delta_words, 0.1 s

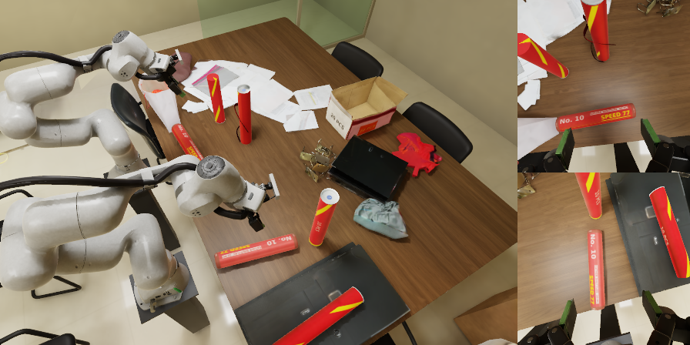R -6 884 458, 33 94 10, 33 -1 -94, 88. L -364 868 1099, 41 88 23, 47 0 -88, 88. Camera 1363, 0 81 59, 100 0 0

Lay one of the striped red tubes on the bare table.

R right 45 down 26 near 16 tipnear 3 cw 11 tipleft 11
